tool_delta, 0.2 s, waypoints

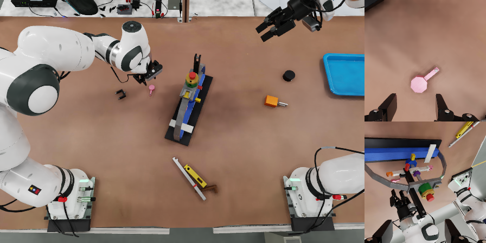R 283 618 575, -76 59 -27, -1 -42 -91, 69. L -167 959 596, 4 100 -1, -76 2 -65, 54. Camera 1046, 0 93 36, 100 0 0

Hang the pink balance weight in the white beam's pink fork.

R500500500500500500501 L494499517497496509501
